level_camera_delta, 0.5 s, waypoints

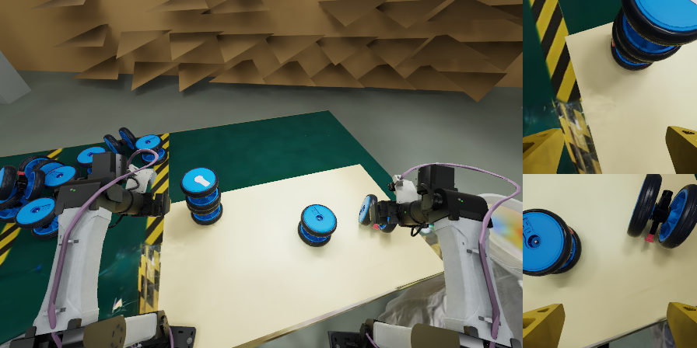R 394 551 351, 2 88 48, 100 1 -5, 73. L -315 538 369, 6 87 50, 100 -6 -2, 73. Camera 842, 1 73 68, 100 -2 0

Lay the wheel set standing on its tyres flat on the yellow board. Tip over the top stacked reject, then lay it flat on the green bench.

R543580585534532493499 L530504536541467432499
